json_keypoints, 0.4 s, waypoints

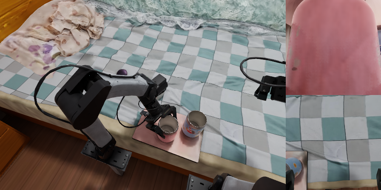R 273 -274 305, 47 1 -88, 0 -100 -1, 98. L 162 4 91, -31 -71 -63, 91 -41 1, 84. Camera -113 8 699, 54 21 -82, 35 -94 -1
{"right": {"points": [216.6, -274.7, 410.9, 272.8, -215.1, 305.4, 272.8, -332.8, 304.5]}, "left": {"points": [199.5, 89.0, 166.3, 209.2, -17.7, 91.2, 114.2, 24.8, 90.6]}}

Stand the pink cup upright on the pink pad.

{"right": {"points": [216.3, -274.6, 411.3, 272.7, -214.7, 305.8, 272.7, -332.9, 305.0]}, "left": {"points": [195.9, 91.3, 162.5, 211.5, -16.1, 84.4, 103.9, 32.0, 85.7]}}
